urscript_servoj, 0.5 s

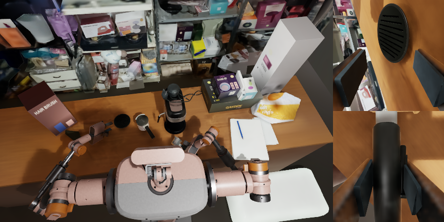R joints 117 -74 -121 -117 37 110 -5, 305 -165 60, 21 27 -94, 80 -60 0, 27. L joints -78 -51 108 -120 -45 35 106, 499 350 73, 65 -55 -52, -40 33 -85, 49. Camera -150 -23 1301, 52 -2 -85, -6 -100 -1
servoj([2.0504, -1.2943, -2.1033, -2.0506, 0.6505, 1.9204, -0.0914]) # right
rq_move(168) # right
servoj([-1.3636, -0.8908, 1.8833, -2.0924, -0.7878, 0.6109, 1.8434]) # left
rq_move(95) # left

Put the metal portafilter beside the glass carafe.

servoj([2.2784, -1.5797, -2.2189, -1.9074, 0.6302, 2.0262, -0.0563]) # right
rq_move(255) # right
servoj([-1.3571, -0.8999, 1.8836, -2.0940, -0.7739, 0.6082, 1.8433]) # left
rq_move(100) # left
